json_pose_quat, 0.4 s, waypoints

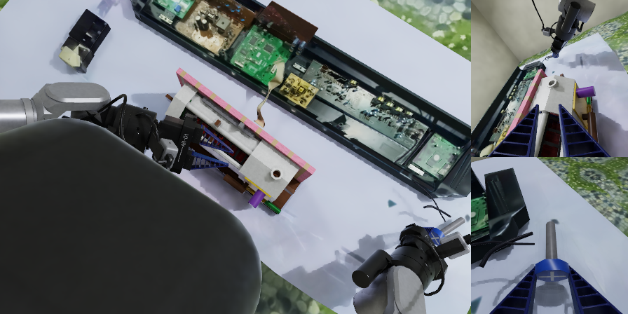R 384 -476 43, 70 -38 -60, -47 -88 0, 40. L 256 22 191, 27 -95 -17, -87 -16 -47, 28. Camera 145 -71 989, 15 10 -98, 54 -84 0
{"right": {"position": [0.384, -0.476, 0.043], "rotation": [0.111, 0.868, -0.216, 0.434], "gripper": 0.040}, "left": {"position": [0.256, 0.022, 0.191], "rotation": [0.248, 0.479, -0.598, 0.593], "gripper": 0.028}}

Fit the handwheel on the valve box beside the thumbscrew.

{"right": {"position": [0.326, -0.442, 0.123], "rotation": [0.068, 0.880, -0.301, 0.361], "gripper": 0.000}, "left": {"position": [0.257, 0.022, 0.191], "rotation": [0.246, 0.480, -0.599, 0.592]}}
